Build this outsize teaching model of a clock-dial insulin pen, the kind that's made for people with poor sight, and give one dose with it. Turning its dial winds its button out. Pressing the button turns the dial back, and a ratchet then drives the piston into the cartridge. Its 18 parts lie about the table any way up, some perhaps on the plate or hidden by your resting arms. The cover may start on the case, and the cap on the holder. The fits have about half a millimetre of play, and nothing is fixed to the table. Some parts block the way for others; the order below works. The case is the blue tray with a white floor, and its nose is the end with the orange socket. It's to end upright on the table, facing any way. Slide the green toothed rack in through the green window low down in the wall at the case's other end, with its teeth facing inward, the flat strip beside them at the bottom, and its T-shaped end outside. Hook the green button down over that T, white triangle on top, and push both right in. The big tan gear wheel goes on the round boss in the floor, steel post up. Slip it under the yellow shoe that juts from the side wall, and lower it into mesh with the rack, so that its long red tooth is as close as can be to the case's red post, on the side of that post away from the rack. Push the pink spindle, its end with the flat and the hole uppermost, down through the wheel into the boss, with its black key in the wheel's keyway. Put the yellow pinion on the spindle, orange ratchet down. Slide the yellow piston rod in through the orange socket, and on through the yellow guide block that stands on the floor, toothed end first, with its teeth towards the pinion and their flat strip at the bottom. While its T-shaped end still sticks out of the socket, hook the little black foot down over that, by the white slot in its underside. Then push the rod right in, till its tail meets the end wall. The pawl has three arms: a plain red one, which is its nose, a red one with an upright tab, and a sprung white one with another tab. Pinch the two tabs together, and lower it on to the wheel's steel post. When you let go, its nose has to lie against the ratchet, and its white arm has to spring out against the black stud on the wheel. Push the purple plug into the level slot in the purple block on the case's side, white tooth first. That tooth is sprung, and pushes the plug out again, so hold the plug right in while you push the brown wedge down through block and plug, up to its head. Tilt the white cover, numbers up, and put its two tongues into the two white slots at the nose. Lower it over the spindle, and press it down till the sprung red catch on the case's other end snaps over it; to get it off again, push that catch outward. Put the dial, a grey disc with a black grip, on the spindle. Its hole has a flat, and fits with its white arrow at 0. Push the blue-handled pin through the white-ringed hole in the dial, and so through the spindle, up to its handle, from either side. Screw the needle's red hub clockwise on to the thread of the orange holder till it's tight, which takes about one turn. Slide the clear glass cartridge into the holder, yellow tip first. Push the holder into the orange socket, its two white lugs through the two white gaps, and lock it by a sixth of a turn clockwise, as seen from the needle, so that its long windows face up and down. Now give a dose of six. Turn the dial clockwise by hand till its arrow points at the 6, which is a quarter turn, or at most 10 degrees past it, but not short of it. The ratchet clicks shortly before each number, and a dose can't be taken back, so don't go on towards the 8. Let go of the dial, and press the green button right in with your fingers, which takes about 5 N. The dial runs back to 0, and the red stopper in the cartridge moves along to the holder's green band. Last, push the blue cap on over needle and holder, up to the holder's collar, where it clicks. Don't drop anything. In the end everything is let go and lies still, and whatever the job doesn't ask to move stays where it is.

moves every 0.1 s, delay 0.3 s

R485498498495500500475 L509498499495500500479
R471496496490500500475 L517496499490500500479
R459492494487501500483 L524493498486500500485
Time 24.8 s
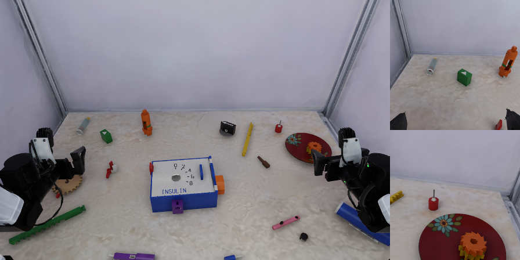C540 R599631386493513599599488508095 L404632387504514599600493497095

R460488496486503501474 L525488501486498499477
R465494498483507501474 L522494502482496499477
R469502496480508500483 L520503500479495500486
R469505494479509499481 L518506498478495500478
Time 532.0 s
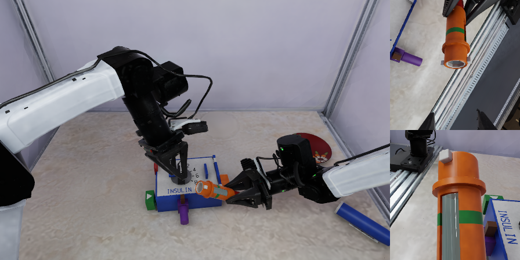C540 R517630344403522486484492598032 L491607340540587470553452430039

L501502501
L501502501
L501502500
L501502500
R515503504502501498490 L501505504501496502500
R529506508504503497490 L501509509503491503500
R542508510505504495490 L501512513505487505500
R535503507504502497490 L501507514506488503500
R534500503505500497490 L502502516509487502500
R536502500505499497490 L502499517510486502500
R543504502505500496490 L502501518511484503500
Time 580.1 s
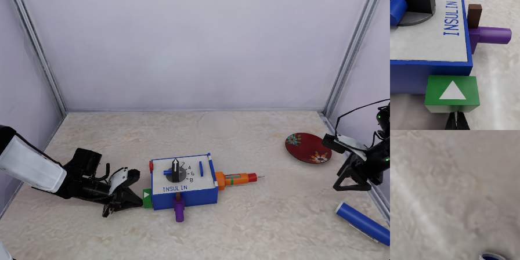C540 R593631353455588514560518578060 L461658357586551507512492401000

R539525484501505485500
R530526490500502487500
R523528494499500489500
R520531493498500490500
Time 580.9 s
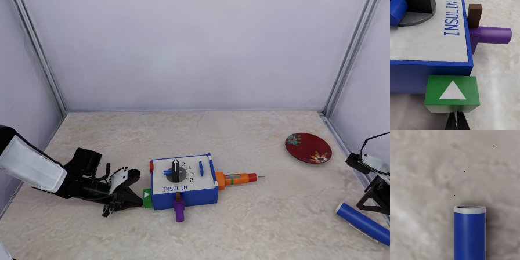C540 R607640346468591526572505570060 L461658358586551507512493401000

R518522494497501491500
R517522493496501492500
R517522492496501492500
R516519492496501492500
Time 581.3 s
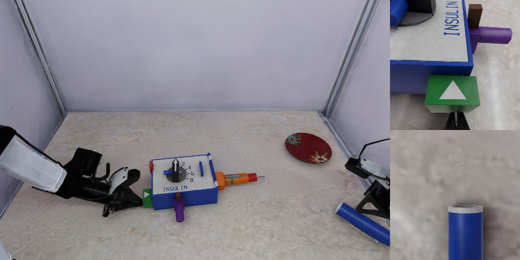C540 R608643346469591528572503570060 L461658358586551507512493401000

R515517492495500493500
R514515492495500493500
R514514492495500493500
R513513492495500493500
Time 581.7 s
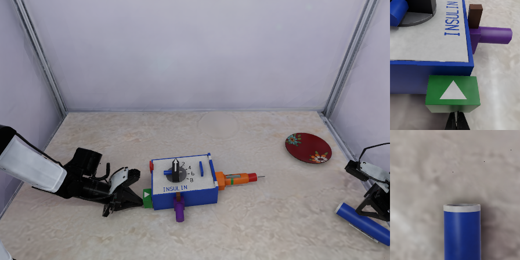C540 R609645346470591529572501569060 L461658358586551507513493401000

R513513492495500493500
R511512492495500494500
R509509493496500495500
R506505496497500496500
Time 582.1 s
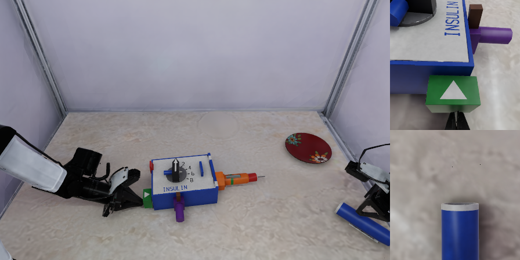C540 R610646346471591529572501569060 L461658358586551507513493401000

R503502498
hold
hold
hold
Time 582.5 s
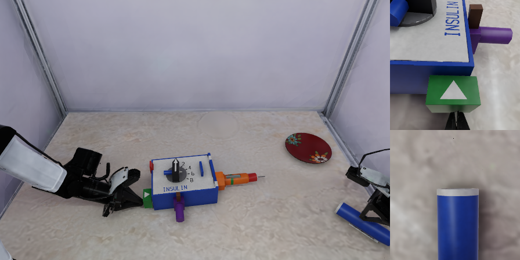C540 R613649344476594525572500569060 L461658358586551507513493401000

R498499501
hold
R495510503
R493518506
R491524507501501502500
R494519508
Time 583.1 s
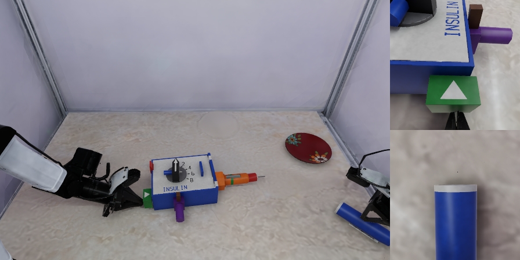C540 R613649344477594525572499569060 L461658358586551507513493401000

R497513511503502500500
R497509513503502500500
R496509511503501500500
R497510508
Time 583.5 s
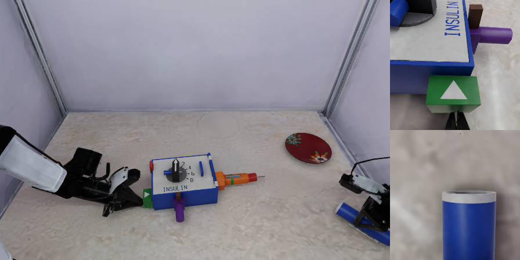C540 R611656344475594523572502569060 L461658358586551507513493401000

R498509506
R498508507
R497507507
R497506506
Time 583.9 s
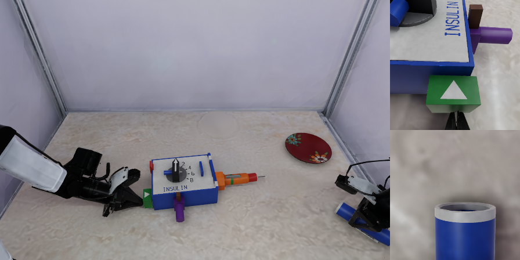C540 R610659346476594524572501569060 L461658358586551507513493401000

R498504505
R499501504
R499500503
R499500502
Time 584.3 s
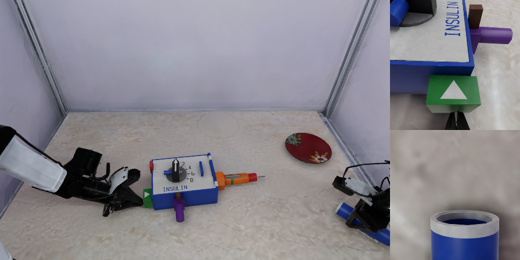C540 R609662347476594525572500569060 L461658358586551507513493401000

R499500502
hold
R499500501500501500495
R499500500500501500495
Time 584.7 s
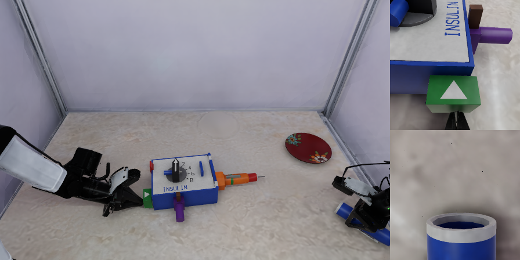C540 R609662348476594526572500569060 L461658358586551507513493401000

R499500500500501500493
R500500500500500500493
R501499500500500500493
R501499500500500500493
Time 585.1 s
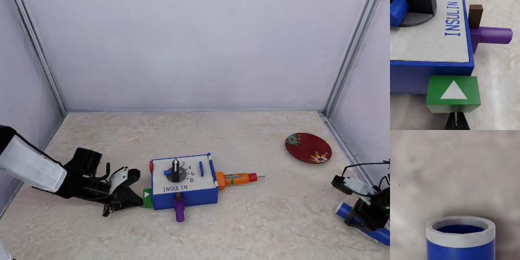C540 R609662348476594526573500568055 L461658358586551507513493401000

R501499500500500500493
R501499500500500500493
R501499500500500500493
R501499500500500500493
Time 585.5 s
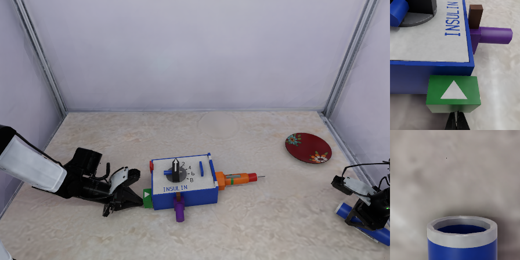C540 R609662348476594526573500568045 L461658358586551507513493401000

R500499500500500500493
R500499500500499500495
R500499501500499500495
R501499501500500500506
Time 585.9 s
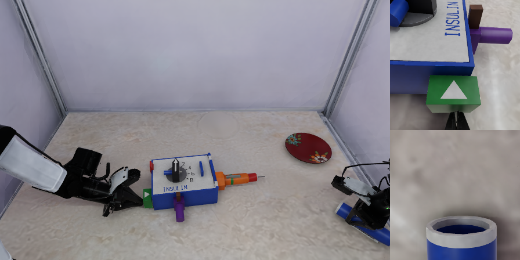C540 R609662348476594526573500568040 L461658358586551507513493401000

hold
R500499502
R500499502
R501499502
R501499502
R501499502
R500499502
R501499502
R501499502
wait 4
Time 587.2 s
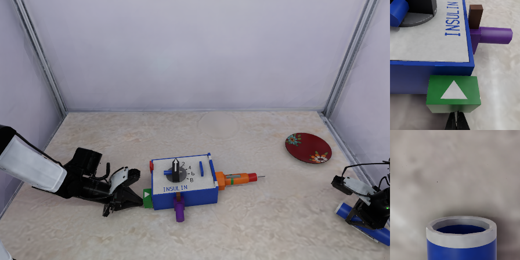C540 R609662348476594525573500568040 L461658358586551507513493401000

R500479500
R500459500
R489454507501493500500
R477459512502486500500
R473479505498486501500
R468492505496483502500
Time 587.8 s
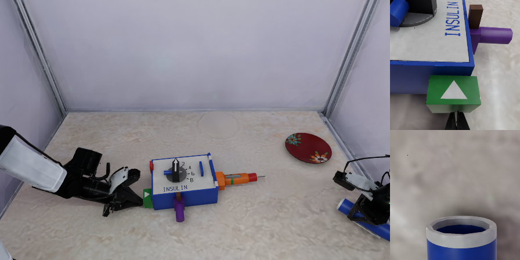C540 R610656350476593526573499568040 L461658358586551507513493401000

R467497509497482501500
R462498518499477501500
R461497524502476501500
R462498525502476501500
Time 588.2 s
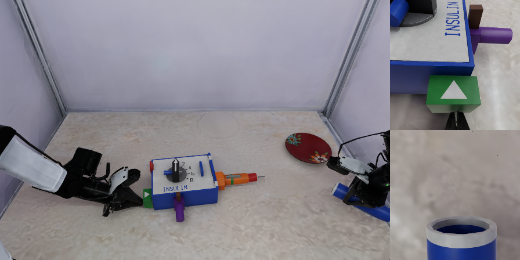C540 R603647354473593524562498578040 L461658358586551507513493401000

R462499525503476501500
R460498525503475502500
R460498525503475502500
R459498525503475503500
